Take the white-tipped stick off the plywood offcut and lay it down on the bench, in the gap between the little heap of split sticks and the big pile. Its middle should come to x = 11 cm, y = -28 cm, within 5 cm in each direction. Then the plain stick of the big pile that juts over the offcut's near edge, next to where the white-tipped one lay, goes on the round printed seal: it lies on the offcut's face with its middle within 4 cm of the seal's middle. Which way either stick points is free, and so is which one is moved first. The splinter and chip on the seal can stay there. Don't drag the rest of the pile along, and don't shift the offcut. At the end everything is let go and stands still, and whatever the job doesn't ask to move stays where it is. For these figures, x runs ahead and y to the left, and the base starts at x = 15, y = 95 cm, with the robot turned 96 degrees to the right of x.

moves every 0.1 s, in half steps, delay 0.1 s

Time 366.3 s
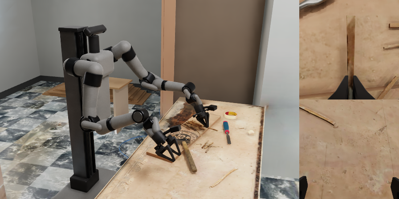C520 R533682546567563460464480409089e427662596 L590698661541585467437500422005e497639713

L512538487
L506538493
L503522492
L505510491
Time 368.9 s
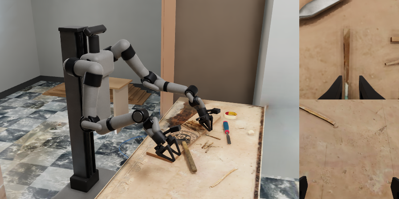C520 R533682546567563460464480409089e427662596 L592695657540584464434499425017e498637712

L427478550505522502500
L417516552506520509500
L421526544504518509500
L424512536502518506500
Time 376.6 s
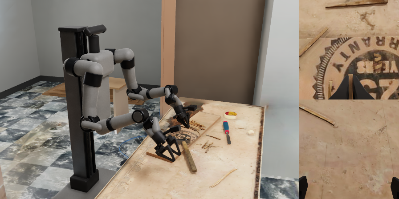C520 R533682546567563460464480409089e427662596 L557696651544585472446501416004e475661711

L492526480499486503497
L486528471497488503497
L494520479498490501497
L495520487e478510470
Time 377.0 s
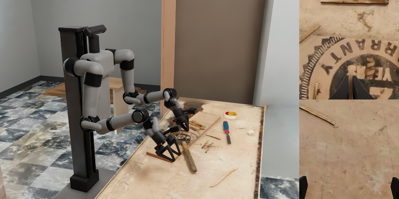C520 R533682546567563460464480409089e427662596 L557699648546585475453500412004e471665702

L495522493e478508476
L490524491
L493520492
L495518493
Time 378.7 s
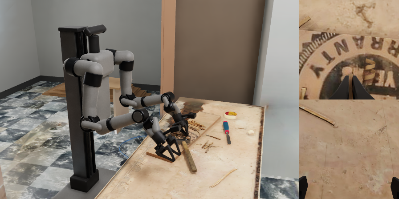C520 R533682546567563460464480409089e427662596 L556705648546585476454500411004e466667697

L499498498500500500515
L500498500500500500512
hold
hold
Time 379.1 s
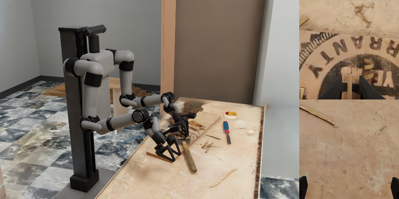C520 R533682546567563460464480409089e427662596 L556705647546585476454500411017e466667697

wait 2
L500454500499500496500
L501410502497500493500
L506382498492500486500
L509380494491500482500
L507426495493500488500
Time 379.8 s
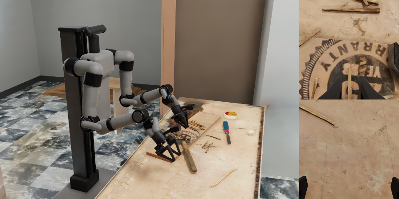C520 R533682546567563460464480409089e427662596 L555687648552581473454499411017e466667697

L505472496
hold
hold
hold
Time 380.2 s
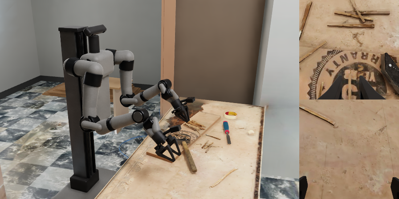C520 R533682546567563460464480409089e427662596 L556683647554579471453499411017e467666696

hold
hold
hold
hold
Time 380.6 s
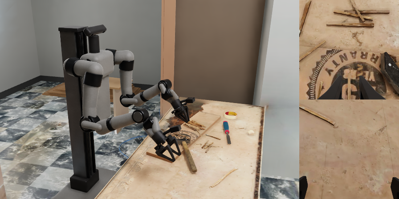C520 R533682546567563460464480409089e427662596 L556683647554579471454499411017e467666696

hold
hold
hold
hold
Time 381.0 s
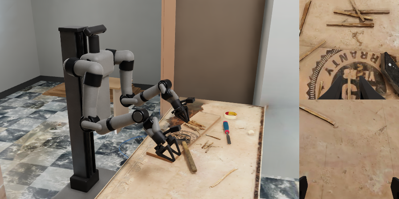C520 R533682546567563460464480409089e427662596 L556683647554579471454499411017e467666696

hold
hold
hold
hold
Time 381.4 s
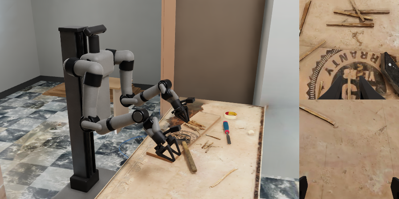C520 R533682546567563460464480409089e427662596 L556683647554579471454499411017e467666696

hold
hold
hold
hold
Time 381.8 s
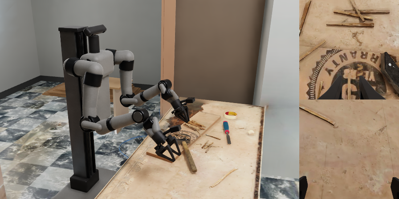C520 R533682546567563460464480409089e427662596 L556683647554579471454499411017e467666696

done
